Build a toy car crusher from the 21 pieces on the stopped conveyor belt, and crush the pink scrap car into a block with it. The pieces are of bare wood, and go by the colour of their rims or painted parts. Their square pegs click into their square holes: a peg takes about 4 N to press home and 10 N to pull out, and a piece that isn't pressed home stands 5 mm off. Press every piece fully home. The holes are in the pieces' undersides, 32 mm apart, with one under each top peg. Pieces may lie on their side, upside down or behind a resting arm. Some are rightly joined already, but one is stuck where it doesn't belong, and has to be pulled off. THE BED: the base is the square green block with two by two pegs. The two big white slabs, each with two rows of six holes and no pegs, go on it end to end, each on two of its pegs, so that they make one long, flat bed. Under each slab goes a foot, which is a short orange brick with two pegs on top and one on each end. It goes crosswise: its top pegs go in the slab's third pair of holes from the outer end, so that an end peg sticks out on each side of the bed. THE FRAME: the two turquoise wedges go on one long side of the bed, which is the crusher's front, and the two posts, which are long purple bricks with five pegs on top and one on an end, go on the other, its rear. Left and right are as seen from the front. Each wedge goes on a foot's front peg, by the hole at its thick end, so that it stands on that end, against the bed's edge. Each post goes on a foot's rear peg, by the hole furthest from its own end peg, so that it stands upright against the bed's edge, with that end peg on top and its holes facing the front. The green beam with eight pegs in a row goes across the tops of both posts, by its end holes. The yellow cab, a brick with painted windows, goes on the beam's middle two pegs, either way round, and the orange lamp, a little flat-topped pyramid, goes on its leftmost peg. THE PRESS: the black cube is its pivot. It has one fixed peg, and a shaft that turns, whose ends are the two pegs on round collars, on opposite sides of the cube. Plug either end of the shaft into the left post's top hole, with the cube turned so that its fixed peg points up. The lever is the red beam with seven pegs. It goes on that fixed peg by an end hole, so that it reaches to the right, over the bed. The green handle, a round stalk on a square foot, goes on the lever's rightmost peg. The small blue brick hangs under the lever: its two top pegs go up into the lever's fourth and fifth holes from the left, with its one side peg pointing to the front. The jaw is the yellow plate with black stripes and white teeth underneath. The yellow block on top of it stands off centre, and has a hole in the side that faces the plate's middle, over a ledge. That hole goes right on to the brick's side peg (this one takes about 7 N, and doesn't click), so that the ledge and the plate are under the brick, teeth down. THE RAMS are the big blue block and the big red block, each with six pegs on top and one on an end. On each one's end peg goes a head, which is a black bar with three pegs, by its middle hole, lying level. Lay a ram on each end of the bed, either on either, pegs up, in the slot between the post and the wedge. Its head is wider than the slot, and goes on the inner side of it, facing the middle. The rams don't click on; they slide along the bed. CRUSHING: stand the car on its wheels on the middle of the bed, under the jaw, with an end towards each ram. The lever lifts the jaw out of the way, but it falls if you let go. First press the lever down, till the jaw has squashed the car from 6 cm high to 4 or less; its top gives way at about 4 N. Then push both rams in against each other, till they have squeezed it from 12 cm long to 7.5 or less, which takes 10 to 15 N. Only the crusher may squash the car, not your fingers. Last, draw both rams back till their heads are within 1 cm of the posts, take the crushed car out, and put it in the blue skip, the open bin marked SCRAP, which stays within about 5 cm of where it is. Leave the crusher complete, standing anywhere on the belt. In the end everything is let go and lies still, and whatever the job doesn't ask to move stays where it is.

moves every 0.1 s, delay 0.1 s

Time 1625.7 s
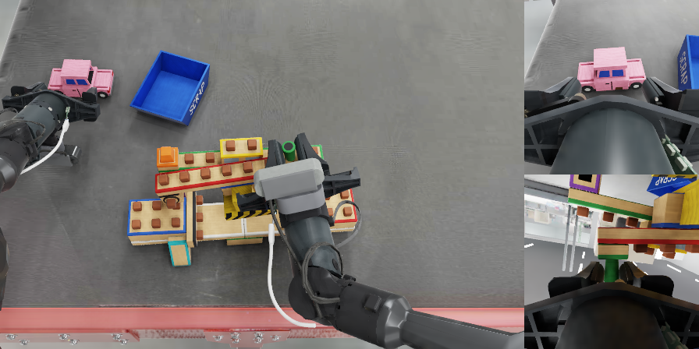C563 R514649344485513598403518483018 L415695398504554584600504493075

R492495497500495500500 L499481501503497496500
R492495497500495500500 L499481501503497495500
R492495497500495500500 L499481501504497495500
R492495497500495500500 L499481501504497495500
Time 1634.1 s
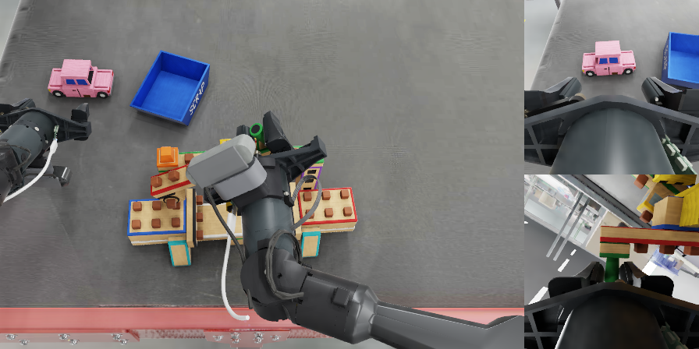C563 R503636343493520598417553483018 L416687382504554584600504493075

R486487500504492501500 L496492499502496495500
R486487499504492501500 L496492499502496496500
R486487500504492500500 L496494507502496496500
R486487500504492500500 L497496515502496495500
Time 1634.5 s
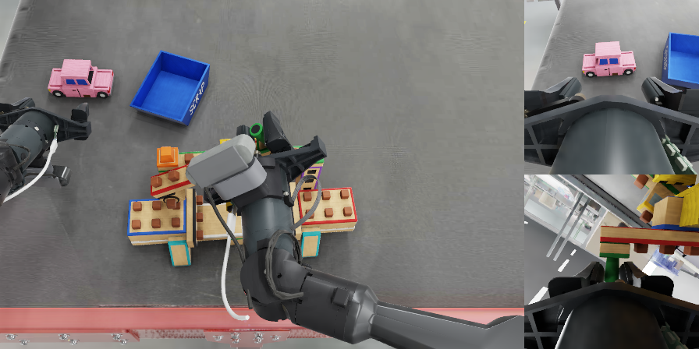C563 R503636343493520598417553483018 L415687382504554584600504493075

R486487500504492500500 L497498525503497495500
R487488499504492500500 L498498528503497496500
R487488499504492501500 L499495521503497496500
R487488499504492501500 L500494519503497496500
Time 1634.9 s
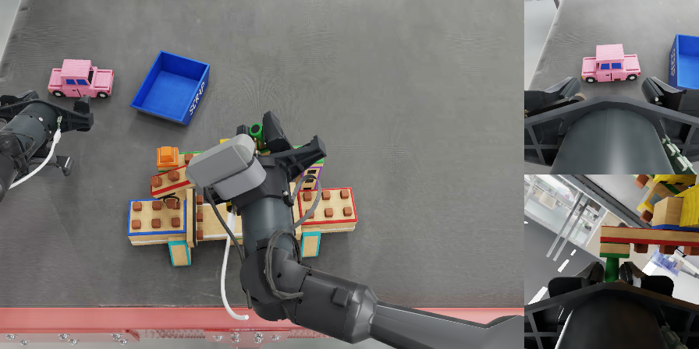C563 R503636343493520598417553483018 L415691390504554584600504493075

R486488499504491500500 L499492517504497496500
R486488499505491500500 L498491517504497496500
R487487499505492501500 L498490514504497496500
R486488499504492501500 L499488512504496496500
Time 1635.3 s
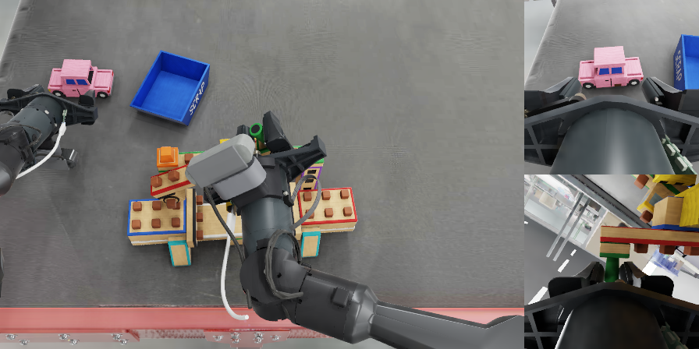C563 R503636343493520598417553483018 L415694396504554584600504492075

R486488499504491501500 L499487510504497496500
R486487499504491501500 L499485510504496495500
R486488500504492500500 L498485510504496496500
R486488500504491500500 L498485509504496495500
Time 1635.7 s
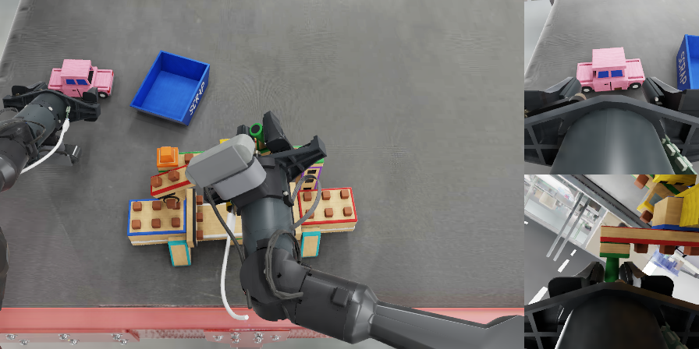C563 R503636343493520598417553483018 L415695399505553584600504492075

R486487499504491501500 L498484507504496496500
R486488499505491501500 L497482504504496496500
R486488500505492500500 L497480502504496496500
R486488499504492501500 L497479502504496496500
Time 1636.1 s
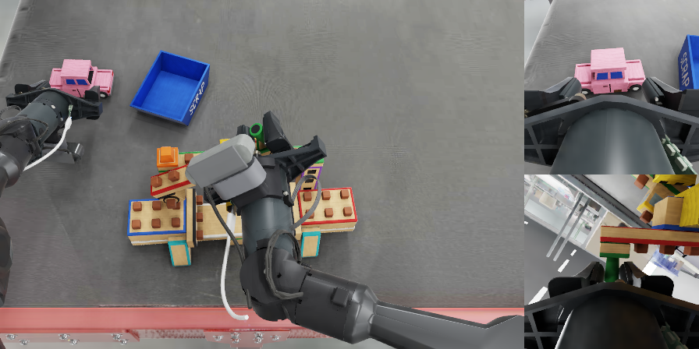C563 R503636343493520598417553483018 L415697400505554584600504491075

R486487499504491501500 L497479502504496496500
R486487500504491500500 L497480502504496496500
R486488500504491500500 L497480501504496496500
R486488499505491500500 L497481501504496496500
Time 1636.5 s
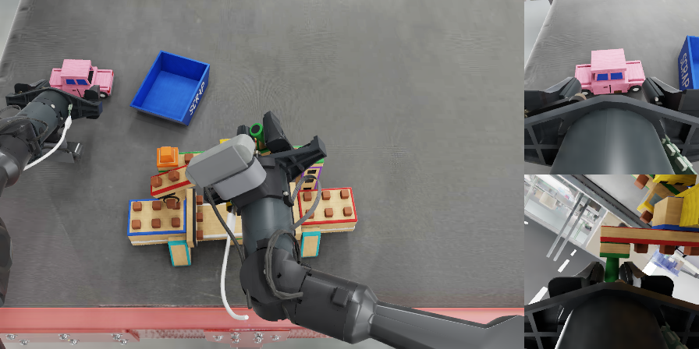C563 R503636343493520598417553483018 L415696400505553584600504492075

R486487499504491501500 L497480501504496496500
R486488499504491501500 L497480501504496496500
R486488500504491500500 L497481501504496496500
R486488500504491500500 L497481501504496496500
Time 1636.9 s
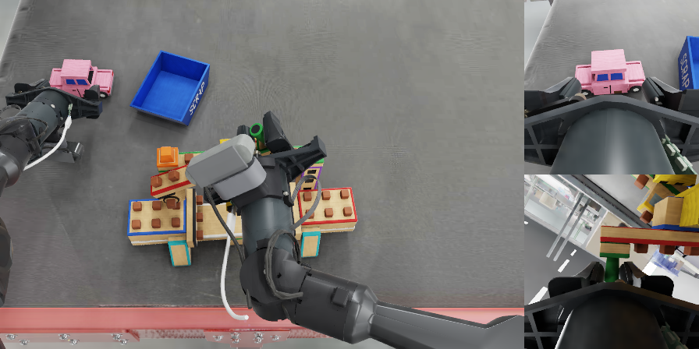C563 R503636343493520598417553483018 L415696400505553585600504492075

R486487499504491501500 L497481501503496496500
R486487499505491501500 L497481500503496496500
R486487500505491500500 L496481500503496496500
R486488499504491501500 L497480501504496496500
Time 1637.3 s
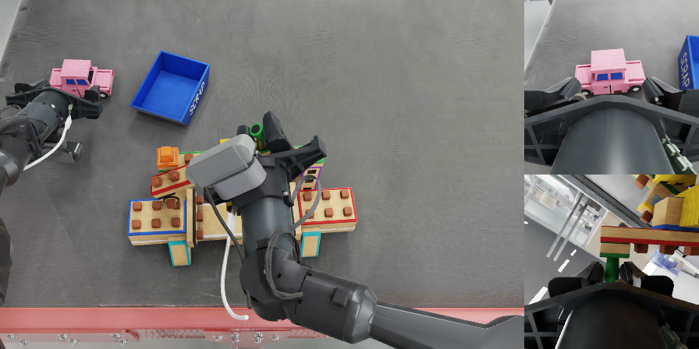C563 R503636343493520598417553483018 L415696400505553584600504491075

R486488499504491501500 L497480501504496495500
R486487500504491501500 L496480501504496496500
R486487500504491501500 L497481501504496496500
R486487499505491501500 L497481501504496496500
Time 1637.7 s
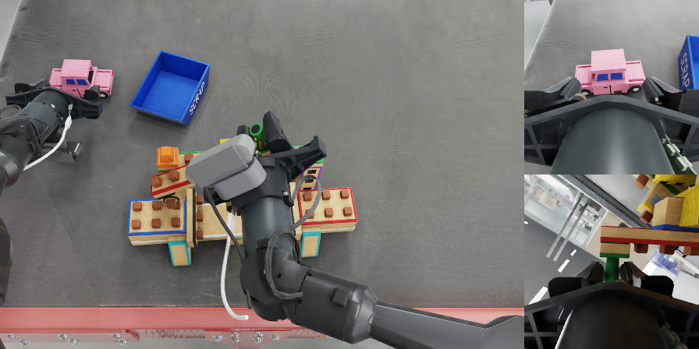C563 R503636343493520598417553483018 L415696400505553585600504491075

R486487499505491501500 L497481501504496496500
R486488499504491501500 L496481500503496495500
R486488499504491501500 L496481500503496495500
R486487500504491500500 L497481500503496495500
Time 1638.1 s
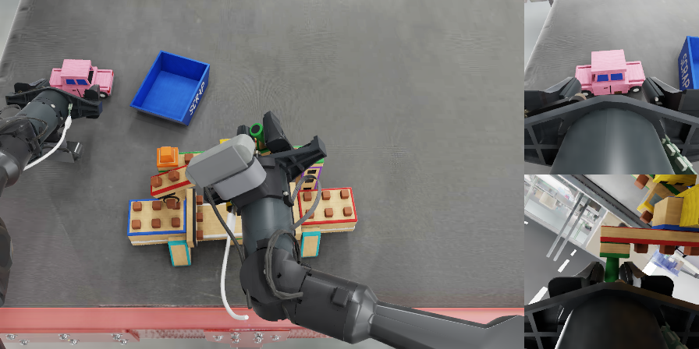C563 R503636343493520598417553483018 L415696400505553585600504491075

R486487500504491501500 L497480501504496496500
R486487499505491501500 L496480501504496496500
R486487499505491501500 L496480501504496496500
R486488499504491501500 L496480501504496496500
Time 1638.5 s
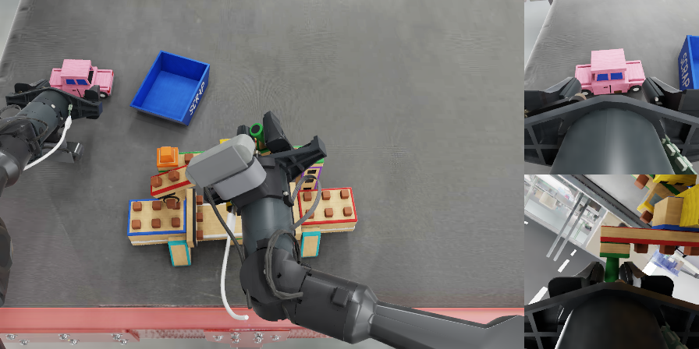C563 R503636343493520598417553483018 L415696400505553584600504491075

R486488500504491501500 L497480501504496496500
R486488500504491501500 L497481501504496496500
R486487499504491501500 L497481501504496495500
R486488499504491501500 L496481501504496495500
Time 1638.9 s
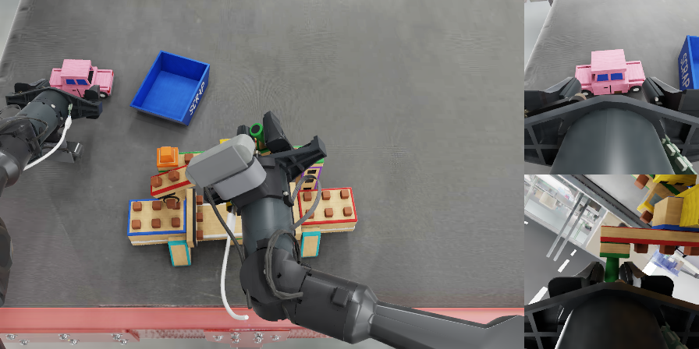C563 R503636343493520598417553483018 L415696400505553585600504491075

R486488500504491500500 L497481500503496496500
R486487499504491501500 L497481500503496496500
R486487499505491501500 L497481500503496496500
R486487499505491501500 L496480501504496496500
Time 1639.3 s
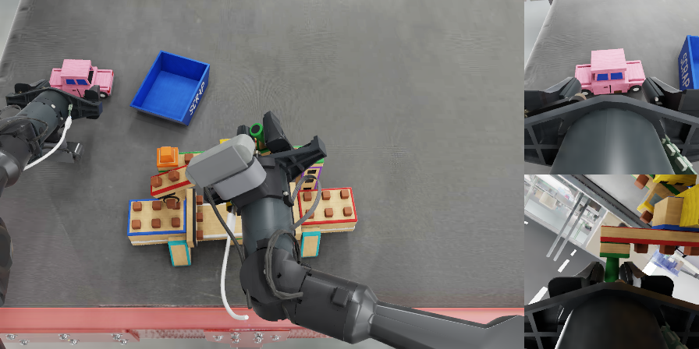C563 R503636343493520598417553483018 L415696400505553584600504491075

R486488499504491501500 L496480501504496496500
R486488499504491501500 L497480501504496496500
R486487500504491501500 L497480501504496495500
R486487500504491501500 L496480501504496495500
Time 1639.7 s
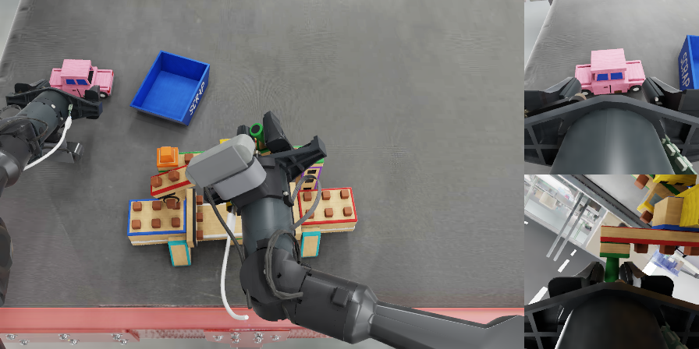C563 R503636343493520598417553483018 L415696400505553584600504491075

R486488499505491500500 L496480501504496496500
R486488499504491500500 L497480501504496496500
R486488499504491501500 L497480501504496496500
R486487500504491501500 L496480501504496496500
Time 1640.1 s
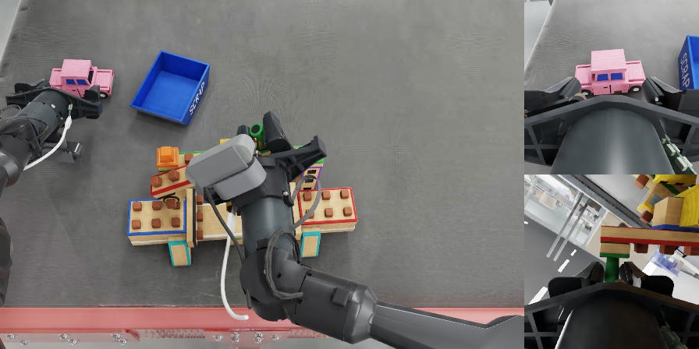C563 R503636343493520598417553483018 L415696400505553585600504491075

R486487500504491501500 L497481501504496496500
R486488499504491501500 L497481500503496496500
R486488499504491500500 L497481500503496495500
R486487499505491501500 L497481500503496495500
